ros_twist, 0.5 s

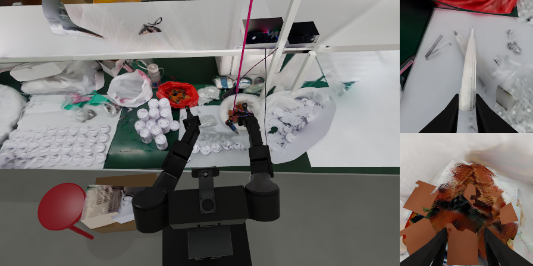R 638 -296 33, 69 9 -72, 12 -99 0, 44. L 635 33 22, 54 2 -84, 20 -98 10, 20. Camera -182 32 1351, 48 -3 -88, -8 -100 -1

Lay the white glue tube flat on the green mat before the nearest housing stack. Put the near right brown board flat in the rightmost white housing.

right_twist: {linear: {x: 0.001, y: 0.002, z: -0.001}, angular: {x: -0.02, y: 0.02, z: -0.01}}
right_gripper: {position: 0.026}
left_twist: {linear: {x: -0.009, y: 0.012, z: -0.002}, angular: {x: 0.00, y: -0.01, z: 0.09}}
left_gripper: {position: 0.000}
